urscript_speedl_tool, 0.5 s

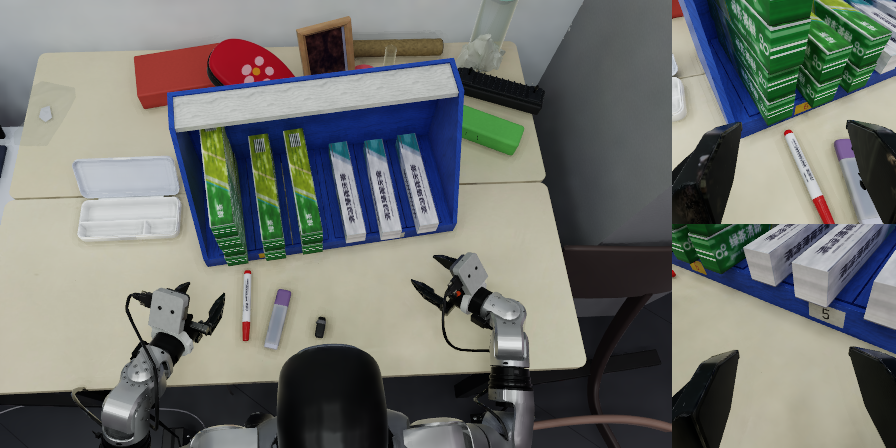R 183 952 327, -72 34 61, 67 11 73, 63. L -203 862 256, 31 40 86, 95 -7 -31, 60. Camera 1035, 1 91 40, 100 -1 0

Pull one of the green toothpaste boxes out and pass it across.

speedl(in_tool([0.023, 0.009, -0.014, -0.03, 0.10, -0.05]), a=5) # right
rq_move(60) # right
speedl(in_tool([0.035, 0.074, 0.095, 0.15, 0.06, 0.00]), a=5) # left
rq_move(67) # left
